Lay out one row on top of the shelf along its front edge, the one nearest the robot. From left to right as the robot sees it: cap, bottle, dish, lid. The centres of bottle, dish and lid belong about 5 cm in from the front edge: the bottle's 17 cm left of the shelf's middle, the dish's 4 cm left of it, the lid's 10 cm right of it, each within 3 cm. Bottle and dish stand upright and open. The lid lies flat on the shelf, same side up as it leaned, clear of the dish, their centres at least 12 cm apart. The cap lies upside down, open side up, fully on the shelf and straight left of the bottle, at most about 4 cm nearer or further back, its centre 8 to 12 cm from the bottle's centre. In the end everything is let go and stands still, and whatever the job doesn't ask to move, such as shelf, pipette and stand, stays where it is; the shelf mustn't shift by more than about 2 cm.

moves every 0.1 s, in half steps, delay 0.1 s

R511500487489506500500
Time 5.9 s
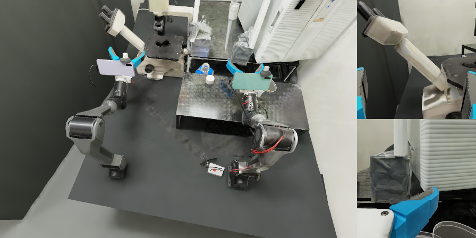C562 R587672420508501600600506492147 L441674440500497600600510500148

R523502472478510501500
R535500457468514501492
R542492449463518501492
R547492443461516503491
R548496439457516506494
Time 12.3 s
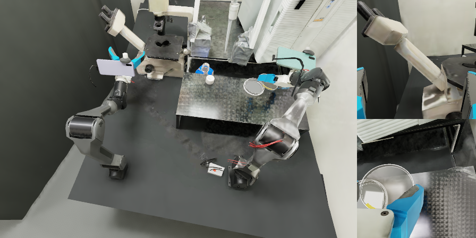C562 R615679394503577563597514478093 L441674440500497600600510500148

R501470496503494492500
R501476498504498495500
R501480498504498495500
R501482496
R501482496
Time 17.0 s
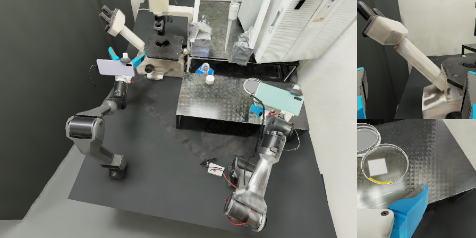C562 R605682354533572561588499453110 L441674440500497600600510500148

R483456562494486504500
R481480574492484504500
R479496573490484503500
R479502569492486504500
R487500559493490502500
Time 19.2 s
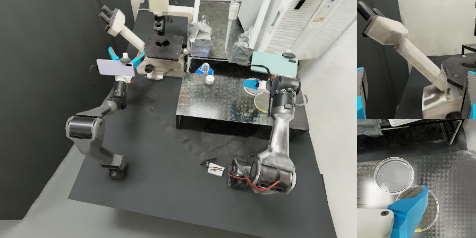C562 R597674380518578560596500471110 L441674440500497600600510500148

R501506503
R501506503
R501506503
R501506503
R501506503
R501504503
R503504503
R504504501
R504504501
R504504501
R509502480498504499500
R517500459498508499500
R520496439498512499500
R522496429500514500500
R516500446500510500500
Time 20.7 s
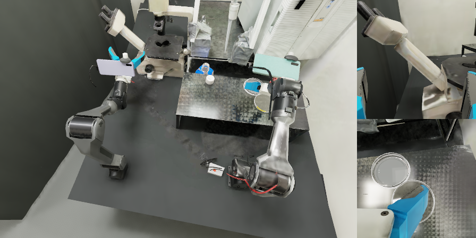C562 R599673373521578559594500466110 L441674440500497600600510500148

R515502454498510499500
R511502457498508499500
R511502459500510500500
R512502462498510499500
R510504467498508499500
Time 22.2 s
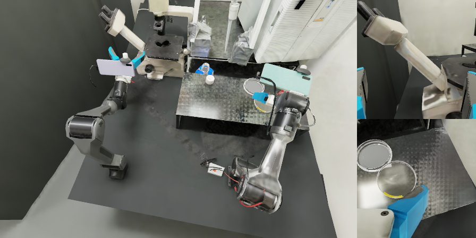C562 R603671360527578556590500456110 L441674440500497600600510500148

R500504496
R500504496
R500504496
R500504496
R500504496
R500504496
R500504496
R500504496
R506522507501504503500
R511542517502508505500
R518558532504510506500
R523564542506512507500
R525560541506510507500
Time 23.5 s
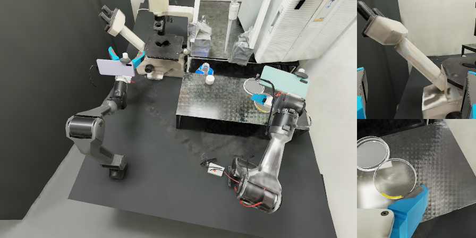C562 R605679363527578556588503453110 L441674440500497600600510500148

R523554536505510504500
R517540528503506503500
R513530522
R512520515500502500495
R507512509501500498495
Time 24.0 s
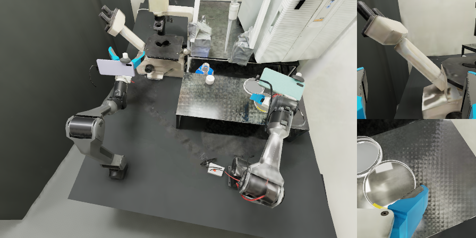C562 R607687368527578556586506450109 L441674440500497600600510500148

R504510506500500500492
R504510501498500499492
R504510501498502499492
R502512501497502501492
R504512500499502502492
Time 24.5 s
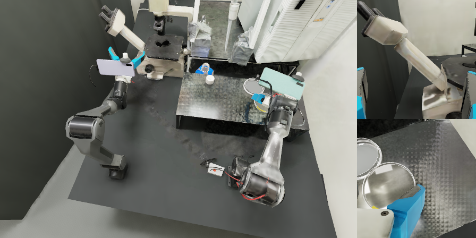C562 R608686368528578556586505450095 L441674440500497600600510500148

R502512501499500502492
R500512500497500501492
R500512500497500501495
R500512500497500501495
R499488497496498500506
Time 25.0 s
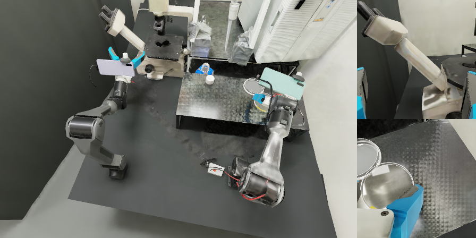C562 R608686368528578557586506450091 L441674440500497600600510500148

R496464494494498500500
R496448492492496499500
R496444492492496499500
R498468493492496497500
R498490495494498500500
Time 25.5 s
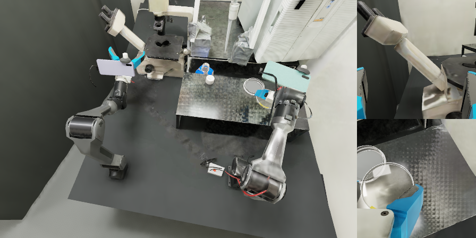C562 R607676367527579555587504451091 L441674440500497600600510500148

R501504496
R503506497
R504504500
R504504500
R504504500
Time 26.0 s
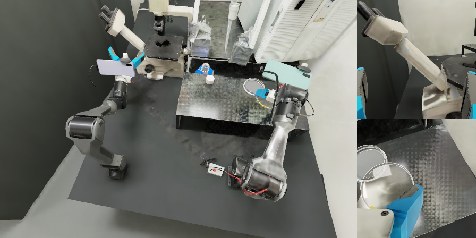C562 R607676367527580554587504451091 L441674440500497600600510500148

R504504500
R504504501
R504504501
R502504501
R502504501
R504504501
R504504500
R501512475497500497500
R500518449493500495500
R495532426491500495500
R495538415489500494500
R498546437491500497500
R500550464492500497500
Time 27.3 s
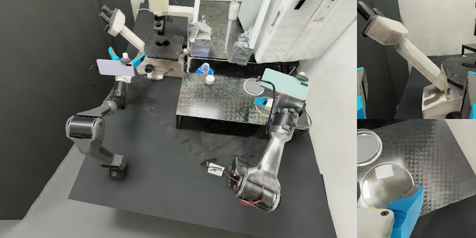C562 R605682355528582550587500451091 L441674440500497600600510500148

R502544484
R503534497
R508516503503500497521
R508508503503500497521
R504506500501500498511
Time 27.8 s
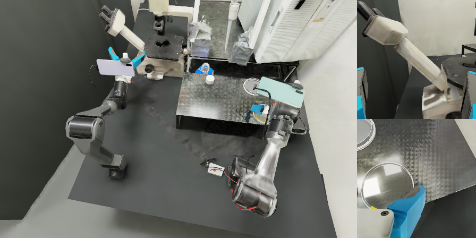C562 R605688353528583548587499451110 L441674440500497600600510500148

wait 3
R502484501
R502464501
R494442521504496500500
R487432540504490500500
R477452562504484500500
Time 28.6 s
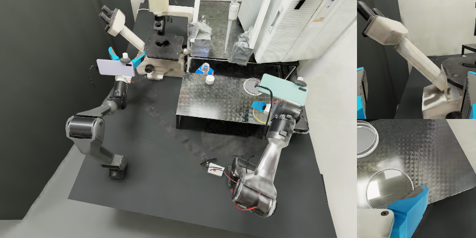C562 R605679356529580553588499453111 L441674440500497600600510500148

R470476574502480501500
R470490574502480501500
R476490572503484499500
R480490567504486500500
R483486558504490500500
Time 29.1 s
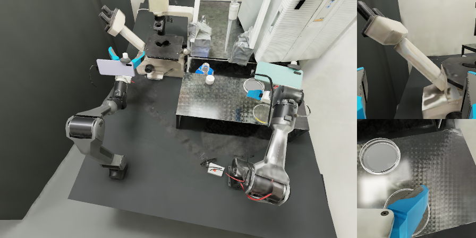C562 R599676370521580556594499466111 L441674440500497600600510500148

R491488548504492500500
R492492538504494500500
R493494531
R492494529503496499500
R494494528
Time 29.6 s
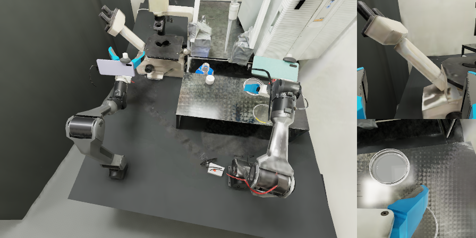C562 R597675376519579558595500470111 L441674440500497600600510500148

R499492527503498499500
R499492525503498499500
R500494523
R502496518
R503496514
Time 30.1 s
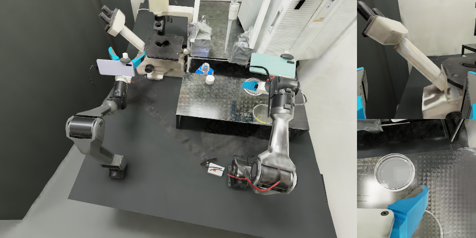C562 R596675379518579559596500472111 L441674440500497600600510500148

R505496510
R505496508
R505496508
R505496508
R505496508
R505496508
R505496508
R504498506
R503498503
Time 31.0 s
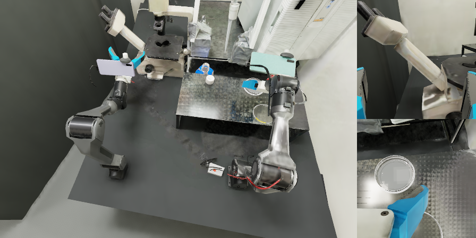C562 R596675380518578559596499471111 L441674440500497600600510500148

hold
hold
R503516516
R508532531
R512550543500498500500
R513564545
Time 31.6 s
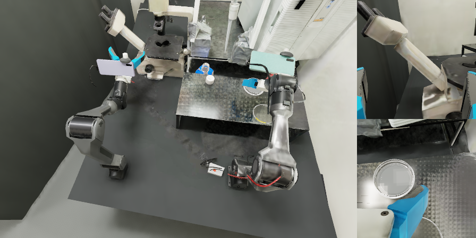C562 R597677385519578560596499471111 L441674440500497600600510500148

R511560540
R507550532
R504538523
R504530518
R501522509499498502495
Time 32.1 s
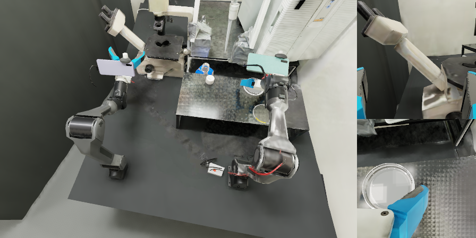C562 R599686392518578560596499472111 L441674440500497600600510500148

R499516502499500502495
R499512497497500501492
R498510495497500501492
R498510495497500501492
R498508495497500501492
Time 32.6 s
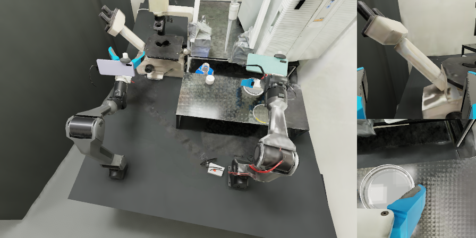C562 R600687393518578560596499472098 L441674440500497600600510500148

R498508495497500501492
R498508495497500501492
R498508495497500501495
R500508494497500501495
R497484490497500501506
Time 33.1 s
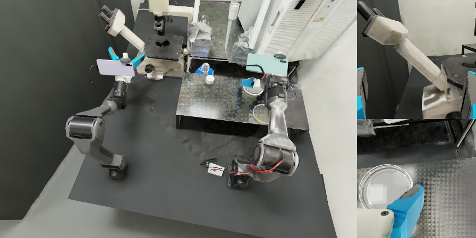C562 R600687393518578560596499472094 L441674440500497600600510500148

R495458485
R495444485
R495436485
R496458488
R497478490
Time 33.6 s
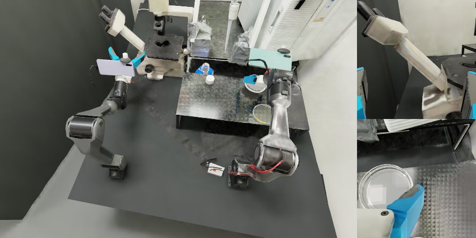C562 R599678391518578559596499472094 L441674440500497600600510500148

R496492492
R498494493
R498492495
R499492497
R499492497
R499492497
R500492496
R500492496
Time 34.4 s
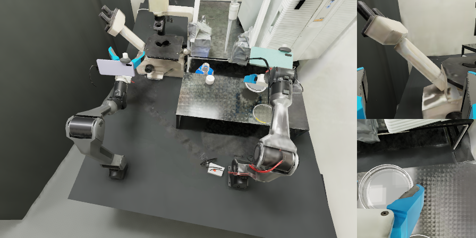C562 R599678391518579559596499472094 L441674440500497600600510500148

R499494497
R499494497
R499494497
R479496475502496501500 L519500477499506497492
R461500456502492501500 L540498455495512496491
R460500453502492501500 L543496454495512496495
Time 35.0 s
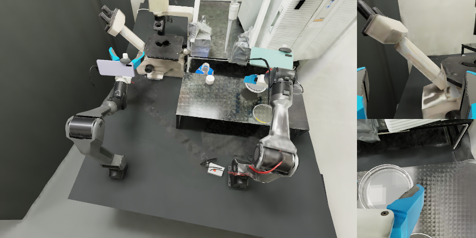C562 R598678388518579559596499472094 L442675437501499600600509499140

R453504449500490500500 L553490449495516496489
R449506443500488500500 L559490443496518494489
R441508434500486500500 L567492435494520493494
R457508448500490500500 L552496451495514496500
R459508449500488500500 L553496454495516496489
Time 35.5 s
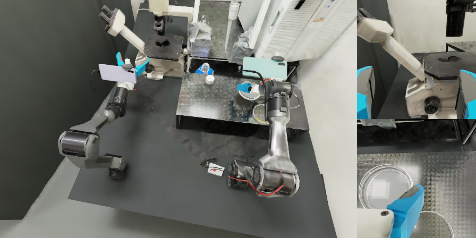C562 R587679378512578561598500481094 L453674427512503599599506488129

R457508444500486500500 L561496450495518496490
R448510434498484499500 L570496443495520496495
R457510448498486499500 L557496455497516497500
R459512449499486502500 L558498458494516498490
R461512445500484500500 L563498455495518496491
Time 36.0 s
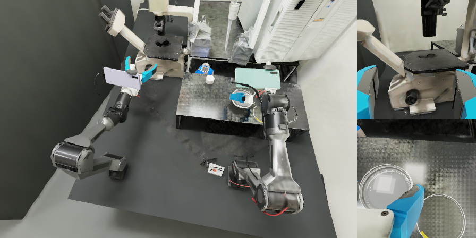C562 R579680368506578562600500490094 L465673418523505597597504477114

R453514438500480500500 L574498450493522495500
R460512453498484499500 L554500462495516496500
R472520466497488501500 L560500465496518499491
R481528476499492502500 L569500464496520500491
R487536478 L581498460496522499500
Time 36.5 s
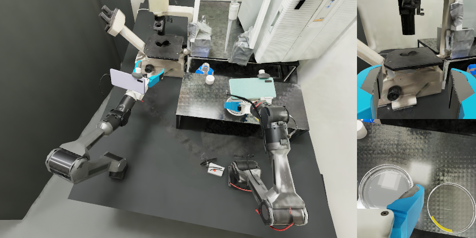C562 R573683360500578562600500500094 L478674410536509593593501464102

R490526488 L561496467496518499500
R492516497 L564492472498516499492
R499512502 L569488474498518499492
R501514503504500500500 L585484472498522499500
R503512503 L562486482499516497500
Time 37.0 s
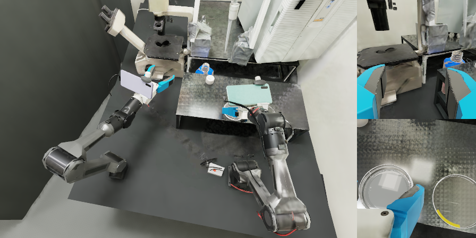C562 R571687358499578562600500502094 L492675403548512587588501452095

R502510501501498498516 L566492484498516499493
R501510496498500499516 L575498483497516501493
R501510496498500499509 L589498479497520501500
R501508496 L565496486499514502500
R501496496 L564494487498514499494
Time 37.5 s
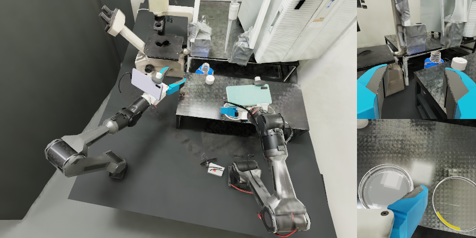C562 R571688359499578563600500502109 L507676399558514580581500441088

R501486496500500500500 L574494485497516501494
R501476496 L586496481497518501500
R500478496 L568496484498514499500
R502470501504500500500 L568496484498514499494
R504460506506502500500 L572496484497514501494
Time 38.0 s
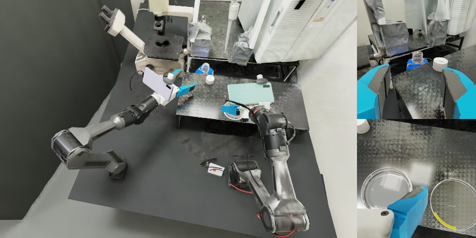C562 R571683359499577564600500502109 L520677396565516574575500434080

R505456508506504500500 L577492482499516502500
R511456517511506500500 L566492484499512502500
R516464521513506500500 L549494488500508500500
R520474522511508500500 L538496490500506500500
R516472525511506500500 L527494495498504499500
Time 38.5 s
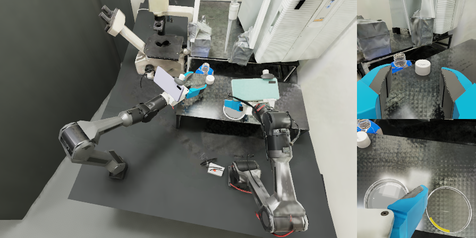C562 R574675361502572569600500497109 L532677392571518568569501428077

R507474522511504500500 L520492497
R508478520509502499500 L513490499
R510482519508504501500 L508490501
R508482518509502499500 L506492502
R506482517509502499500 L506492502
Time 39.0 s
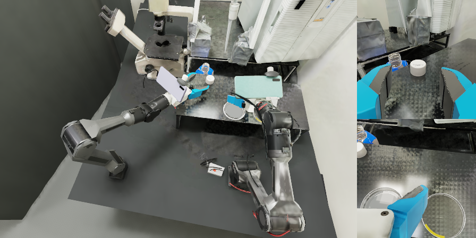C562 R576671364504568573600500495109 L534677392572519567568500427077

R506482517508502501500 L506492502
R505486515506502500500 L506492502
R504490512 L506490502
R499492508 L504490501
R500494506 L504490501
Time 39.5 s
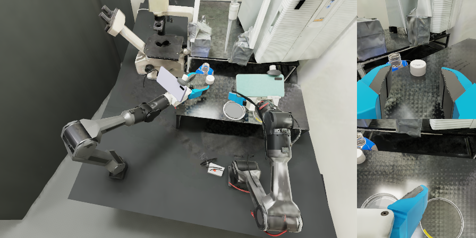C562 R577670366505566575600500494109 L535677392572519567568500427077

R500494506 L504492501
R500496506 L504492501
R502496507 L504490501
R502496507 L504490501
R502496507 L504492501
R500496506 L504490501
R500496506 L504490501
R500496504 L504490501
R502496505 L504490501
R502496505 L504490501
R502496505 L522498516501502498500
R500496506 L536510528
R500496506 L551520542503500497500
R500496506 L556522550
R502496505 L552514545506500496500
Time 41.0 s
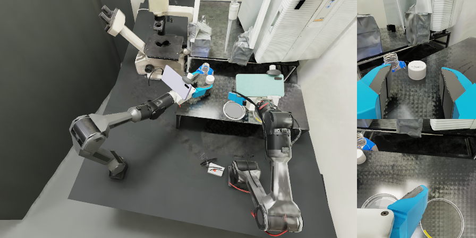C562 R577669366505566575600500494109 L542682398572520567568500427077

R502496505 L544506537504500495500
R502496505 L532498529504500495500
R500496506 L526494522504500495500
R500496506 L514490514504500495495
R500496506 L508490507503500497495
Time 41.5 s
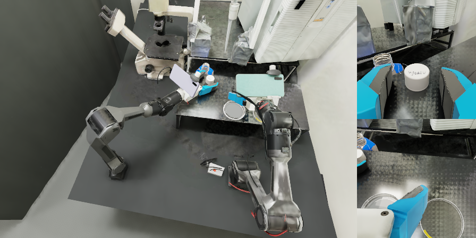C562 R577669366505566575600500494109 L548686404572518567568500427075

R502496505 L503488503503500497490
R502496505 L503488503503500497490
R502496507 L503488503501500496490
R500496506 L502488501501500496490
R500496506 L502488501501500496490
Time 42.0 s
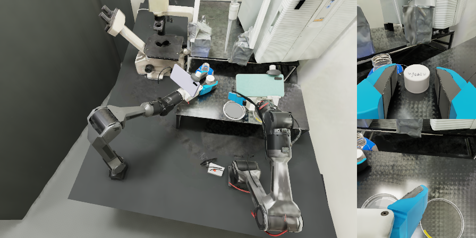C562 R577669366505566575600500494109 L549686404572518567568500427057

R500496506 L502488501503500499490
R500496504 L502488501503500497490
R502496505 L502488501503500497490
R502496505 L502488501501500496490
R500496504 L502490501501500498490
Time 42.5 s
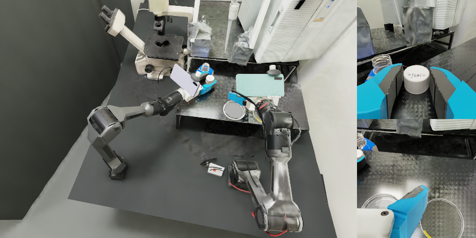C562 R577669366505566575600500494109 L549685404572518567568500427041

R499496504 L502492501501500498490
R499496504 L502492501501500498495
R500496504 L502492501501500498495
R500496504 L500476500501500498495
R500496504 L497460497501500496505
